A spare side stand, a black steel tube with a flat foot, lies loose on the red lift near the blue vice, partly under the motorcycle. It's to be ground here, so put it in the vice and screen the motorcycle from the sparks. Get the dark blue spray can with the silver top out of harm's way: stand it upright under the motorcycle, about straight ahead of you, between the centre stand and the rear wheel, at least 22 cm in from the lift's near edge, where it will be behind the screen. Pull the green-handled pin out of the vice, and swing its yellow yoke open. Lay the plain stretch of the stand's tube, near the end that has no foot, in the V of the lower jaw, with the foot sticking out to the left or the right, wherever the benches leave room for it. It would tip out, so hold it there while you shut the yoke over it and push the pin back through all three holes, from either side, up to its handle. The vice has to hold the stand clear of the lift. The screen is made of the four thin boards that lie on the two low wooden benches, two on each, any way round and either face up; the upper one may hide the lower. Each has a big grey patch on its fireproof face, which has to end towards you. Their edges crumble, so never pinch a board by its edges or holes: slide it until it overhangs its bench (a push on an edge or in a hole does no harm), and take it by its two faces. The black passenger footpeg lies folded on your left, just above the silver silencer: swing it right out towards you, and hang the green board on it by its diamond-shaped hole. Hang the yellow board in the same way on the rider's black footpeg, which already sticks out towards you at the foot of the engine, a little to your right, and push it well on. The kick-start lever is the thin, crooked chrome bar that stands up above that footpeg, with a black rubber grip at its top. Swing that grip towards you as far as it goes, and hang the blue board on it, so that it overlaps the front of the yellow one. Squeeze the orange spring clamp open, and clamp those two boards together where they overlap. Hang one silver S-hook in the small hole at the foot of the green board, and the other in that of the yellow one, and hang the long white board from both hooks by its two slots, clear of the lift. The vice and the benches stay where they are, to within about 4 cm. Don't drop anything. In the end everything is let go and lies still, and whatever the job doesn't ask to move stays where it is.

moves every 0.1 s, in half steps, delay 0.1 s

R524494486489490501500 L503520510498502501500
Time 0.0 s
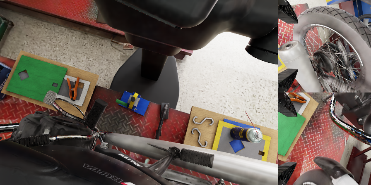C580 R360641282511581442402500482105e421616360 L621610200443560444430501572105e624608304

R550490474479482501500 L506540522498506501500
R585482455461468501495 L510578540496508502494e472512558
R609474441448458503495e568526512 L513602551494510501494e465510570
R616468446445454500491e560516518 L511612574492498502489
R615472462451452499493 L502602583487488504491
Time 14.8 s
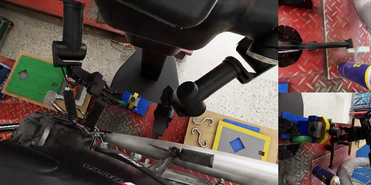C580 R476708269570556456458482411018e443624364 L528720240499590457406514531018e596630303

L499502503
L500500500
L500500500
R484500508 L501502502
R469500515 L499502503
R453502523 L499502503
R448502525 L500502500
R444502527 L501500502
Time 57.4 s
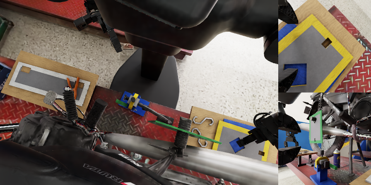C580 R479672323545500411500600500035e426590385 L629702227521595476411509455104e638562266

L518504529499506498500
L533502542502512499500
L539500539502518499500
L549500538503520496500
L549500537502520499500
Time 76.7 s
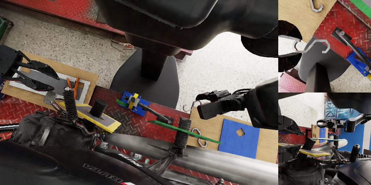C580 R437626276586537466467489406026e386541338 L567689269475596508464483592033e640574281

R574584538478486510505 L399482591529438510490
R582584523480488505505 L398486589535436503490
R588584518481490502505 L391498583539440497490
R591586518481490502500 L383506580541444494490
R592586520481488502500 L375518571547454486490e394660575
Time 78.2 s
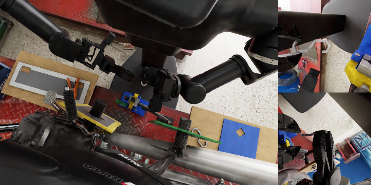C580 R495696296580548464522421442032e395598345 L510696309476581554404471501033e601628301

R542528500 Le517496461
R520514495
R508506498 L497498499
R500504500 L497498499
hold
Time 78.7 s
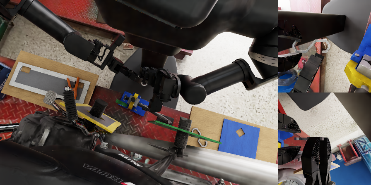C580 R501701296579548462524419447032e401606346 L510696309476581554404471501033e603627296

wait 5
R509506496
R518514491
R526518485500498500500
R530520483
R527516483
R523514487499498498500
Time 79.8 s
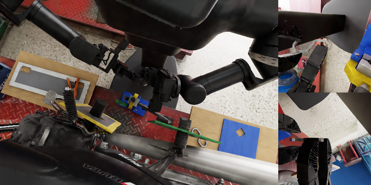C580 R507705293579549463525419446032e404610344 L510696309475581553404470501033e603627296

R510508493499498498468
R502504495500500500468
R500500500500500500478
R500500500500500500494
R500500500500500500494
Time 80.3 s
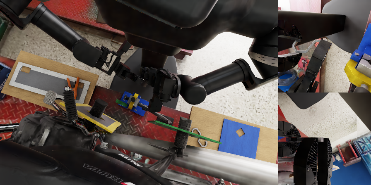C580 R509706292580548464525419447008e406613343 L510696309475581553404470501033e603627296

R500500500500500500494
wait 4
L500500500500500500517
L500500500500500500517
L500500500500500500516
L500500500502500499508
hold
hold
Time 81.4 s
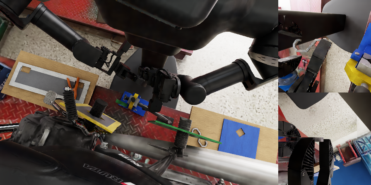C580 R509706292580548464525419447008e406613343 L509696309475580554405470501048e603627296

hold
hold
L508484489
L513464476
L537464453489498505500
L559472443482496509500e586442457
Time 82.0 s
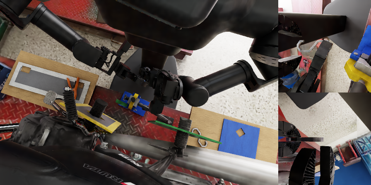C580 R509706292580548464525419447008e406613344 L512690305473581552405469501048e609622294

R487490502500512491494 L593496440473496513511e613406457
R475478503498522483494 L607512437467496518511
R449468513500538471494 L620518440465500515516
R434458514500550462494 L621516442466504512511
R427464519503552461494 L618512441466514508518
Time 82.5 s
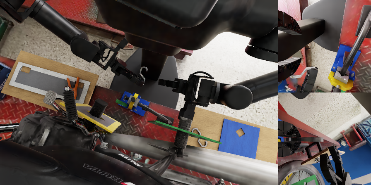C580 R501698291576530442492416447008e406611348 L537692287459587527411455509063e630595281

R427464515502552459494 L620512445468524502514
R425480501502554459494 L615508443468540493524
R425494487502554459494 L614508445466550485518
R423516468502554457494 L608506444467550487522
R419530457502554457494 L614506452472548487515e445422404
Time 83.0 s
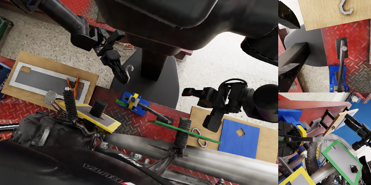C580 R481692289546505411437431464008e414615352 L565695270469594510420468551091e632565254

R420538445501554460494 L619508443473540491513e461438447
R420540441501554460494 L616508437476536496508
R434526432500554458494e596558469 L620510436477530498500
R447512426498554459494e593546476 L619510434479528501500
R462488421496558460494 L610510443481524502500
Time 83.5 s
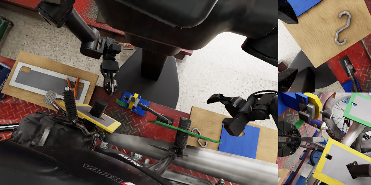C580 R465699275504497400409460498008e432628347 L589696256471596498438483577104e625553243

R480472416494558459494 L600510445483520502500
R498456417492552460494 L569506463489514501500
R506454420491548462494e571508508 L550504474491510500500
R503464441494534474494e559506507 L521502488496506500500
R494478461497524484494 L510502497
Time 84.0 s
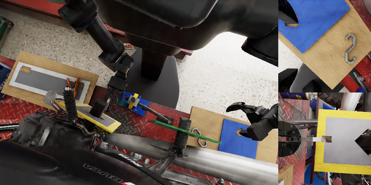C580 R462690253456499410410494544008e449633346 L608698246469595491450492586104e627554245

R490492485499510494494
R499496494
hold
hold
R493500490501502502494 L503512501
R486502480504502505494 L506524499
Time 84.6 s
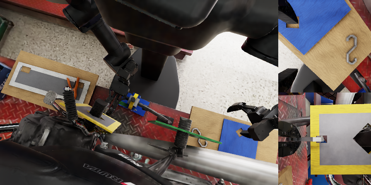C580 R461690251452500412412497548008e453634346 L608698245469595492451492587104e627554246

R485498474 L504526500
R483496475 L504522500
R486500480502502499494 L501518502
R490504483504502498494 L501514502
R498510496512500492494 L494508516501496502500
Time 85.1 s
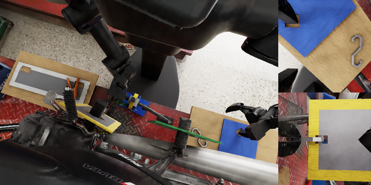C580 R458690246451502413413494549008e452634345 L609704246469595492451492587104e630559249

R502514508521500488494 L491504531501492502500
R506512517523502487494 L477500540500482500500
R507510514519502489494 L465500539500474500500
R503504507510500493494e481494511 L455500540504472503500
Re484498499 L454500533503472501500
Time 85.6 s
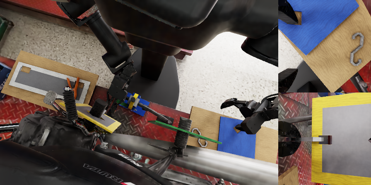C580 R458694248451522416413495549008e448631352 L603704253471595486437492577104e631561252

L453500527501472502500
L450498526501472502500
L450500524501472502500
L446498521501472502500
L446498517501470502500
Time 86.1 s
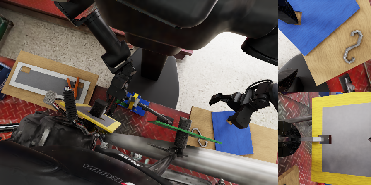C580 R458694248451521415413495549008e447631352 L594705258476595480421492561104e634564256

L446498513499472503500
L445500511499472503500
L444500509501470502500
Re491502491 L442498504501470502500
Re490502489 L443496501499472503500
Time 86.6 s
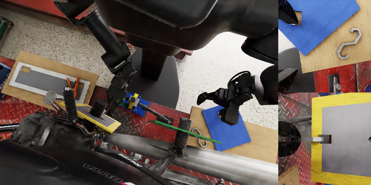C580 R458694248451522416413495549008e446631352 L580705261483595474407493536104e637573267

R503498496 L443498496499472503500
L445498496501472502500
L444498489499472503500
L445498487499472503500
L450498488499474503500
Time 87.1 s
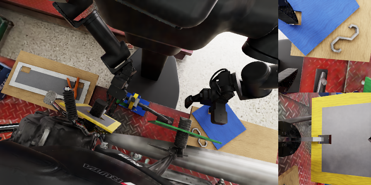C580 R458694248451521415413495549008e445631351 L569705260489595471401493514104e637583279

L455496489499476503500
L472498493499486503500
L488498497
hold
hold
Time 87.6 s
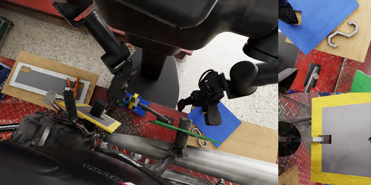C580 R458694248451521415413495549008e445631351 L562704258491595469400491502104e635591286

hold
R500500500500500500524 L503490501
R500500500500500500523 L505480502
R513494523500500500520 L504462505501500502500
R526488545500500500508 L502450508500498504500
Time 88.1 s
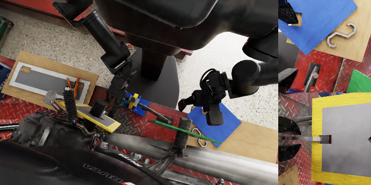C580 R459693249451521416413495549028e444630353 L563700258491595469400491501104e636588285

R544492574501488493506 L495466531492492530485
R551496588501478488500 L491486555486484553485
R548506604507456481513 L509504582489482556472
R544510605511438472511 L509504582489480556478
R479504599530442483521e349394546 L514506571487480557473
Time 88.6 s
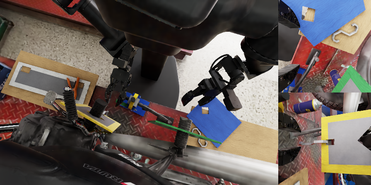C580 R470693270481529406403507522041e432619360 L559694268456577454415447494080e638582291

R427494584546450498516e323358519 L520510564488480559482
R387480561553462508522 L531516545488480553480e474528599
R430480529530478508515 L530514526490486536487e477522573
R430476520529480510510 L539518521489484536491
R400490541552480511511 L549518514486482553490
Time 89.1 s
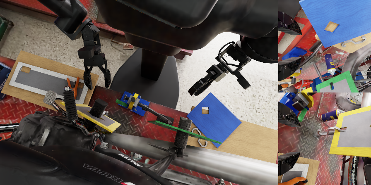C580 R451692285505562422400502496067e398587356 L564695278434545439449414492055e631591310

R367480542560478513508 L563530516486480558492
R383478538557490508506 L563532503484480554489
R391482537556500506500 L557532504486482549492
R424486523542502504500 L540526501490488534492
R446488508527500505500 L528522498494492520495
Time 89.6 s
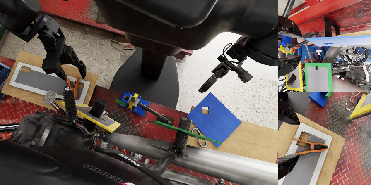C580 R424690296504591460400500491074e383557334 L577699282432506427493400498043e618608318

R478494504512498501500 L513512498498496510500
R491496495e500490482 L504510498
Re499498489
hold
hold
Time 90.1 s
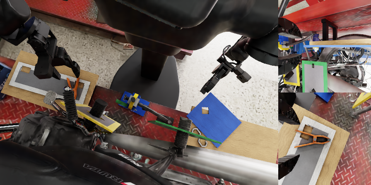C580 R419688296503594467401500490075e383550329 L579701281434501425499400500040e611616316

hold
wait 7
R505514497500504500500 L506500490
R508528494500508500500 L515500480
R510536493500506500500 L525500468
R504538494 L529500464
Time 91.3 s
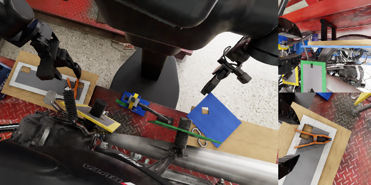C580 R420692296502595468400499492075e383554331 L581701279434501425500400499040e612616315

R502534495 L526500467
R501528497 L522500472
R504514498499502498460 L514500482498500501460
R502504499499500498460 L507500492498500501460e495502504
R502500499500500500460 L500500500500500500468e497500508
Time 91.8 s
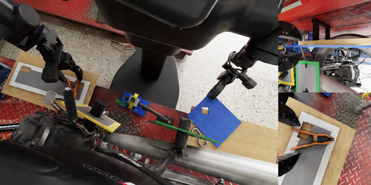C580 R420698295502595467400500493058e383562336 L585701273434500425500400500022e613616311

R500502500500500500460 L504500498501498497487
R503502501500500500461 L504500500501500497495
R503502501500500500472 L503500501500500500495
R501500502500500500487 L503500501500500500495
R501500502500500500491
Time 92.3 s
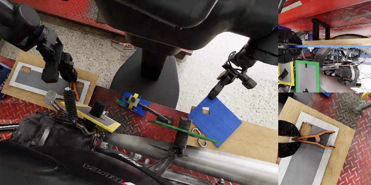C580 R420698295502594467400500493011e383562336 L586701273434500425500400500005e614615312

R501500502500500500491
R503500501500500500491
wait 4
L501474506
L501450511499502498495
L478452561486528485495
L453468605474554473495
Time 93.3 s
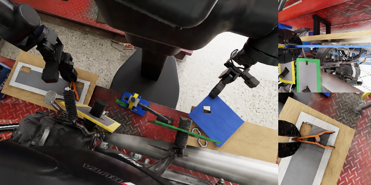C580 R420698295502594467400499493011e383562336 L584694278428501430495400504005e619609314

L441482626471566467495
L441486626469568464495e524460517
L442484623467568465495e528452513
L446482615464566466495
L451482573451562472495
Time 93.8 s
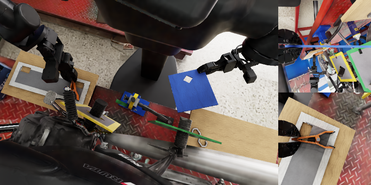C580 R420698295502594467400499493011e383562336 L569692307404515477477410537005e624601316

L453480536444558480495
L460484477432548493495
L467484440426542502495e506508471
L471494416422538504495e500514473
L474494408421538502495
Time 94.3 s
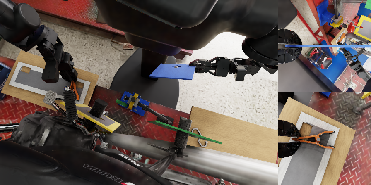C580 R420698295502594467400499493011e383562336 L558689307404526513500455589005e630597307

L474492408420540505495
L474490408420540505495
L472492409420538505495
L471490407420538505495e488522497
L467488407421538507495e480530505
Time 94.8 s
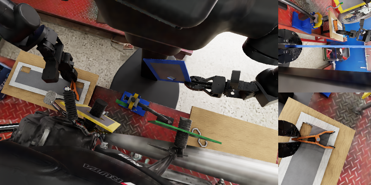C580 R420698295502594467400499493011e383562336 L552688290410536526533516593005e630600301

L467484407421538507495
L456458421422540513495
L446432439425542518495
L433404468432542524495
L429386485440542527495
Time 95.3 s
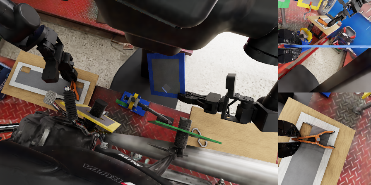C580 R420698295502594467400499493011e383562336 L542679274417547530556570545005e625607301

L427376500445544529495e506498480
L429376505448544530495e513494458
L430378511447546528495
L428380512447544528495
L428378512447544528495
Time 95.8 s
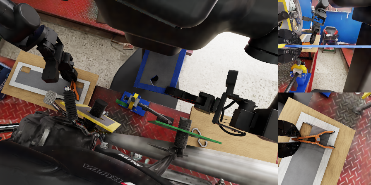C580 R420698295502594467400499493011e383562336 L522646275420543542539590480005e624608291

L430378511447544528495e506484378
L425382505444540531495e491486371
L424386503442536537495
L417386493442528546495
L412388482443522552495e419544419
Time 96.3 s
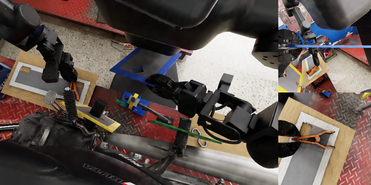C580 R420698295502594467400499493011e383562336 L505620276422542547504577436005e619611269

L408390480443516556495e403552436
L407390478444514558495
L409390482444514560495
L408388480444514560495
L424404476454510551495e450504471
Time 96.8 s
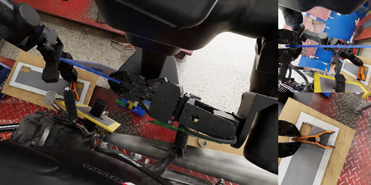C580 R420698295502594467400499493011e383562336 L482594271412522542465529411005e592625256

L439420474459510544495e508476461
L473466475478508519495
L493492468495504504495
L500500471
L498500487e510492493
